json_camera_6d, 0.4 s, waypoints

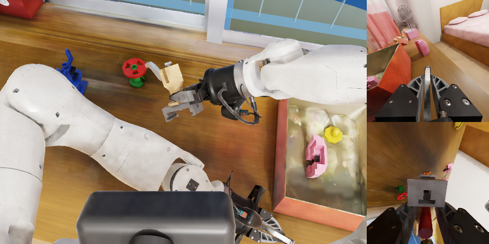R -12 -68 787, -83 16 53, -46 35 -82, 30. L 205 248 748, 81 53 25, -49 85 -20, 10. Camera 854, -1 -49 -87
{"right": {"position": [-0.012, -0.068, 0.787], "rotation": [0.316, 0.923, 0.218, -0.455, 0.349, -0.819], "gripper": 0.030}, "left": {"position": [0.205, 0.248, 0.748], "rotation": [0.321, -0.042, -0.946, -0.488, 0.849, -0.203], "gripper": 0.010}}

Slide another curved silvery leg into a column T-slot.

{"right": {"position": [-0.012, -0.068, 0.787], "rotation": [0.316, 0.923, 0.218, -0.455, 0.349, -0.819], "gripper": 0.000}, "left": {"position": [0.112, 0.170, 0.742], "rotation": [0.282, 0.416, -0.865, -0.582, 0.791, 0.191], "gripper": 0.000}}
